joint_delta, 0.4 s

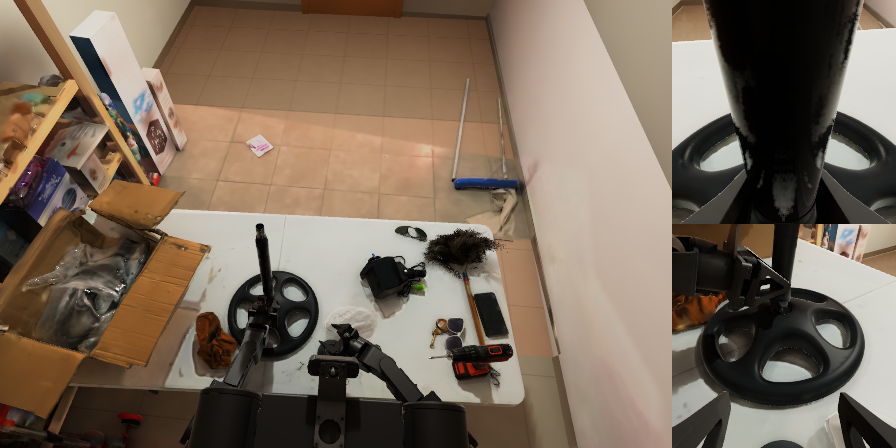R joints -3 19 40 -91 -15 19 10, 338 29 166, 50 80 -32, 85 -53 -1, 66. L joints 1 -19 -18 78 21 7 -7, 462 248 120, 92 -8 -38, -9 -100 -2, 36. Camera -103 -7 1474, 56 2 -83, 6 -100 1

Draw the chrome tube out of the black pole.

R433487495441440525599499 L512508499464505492514464
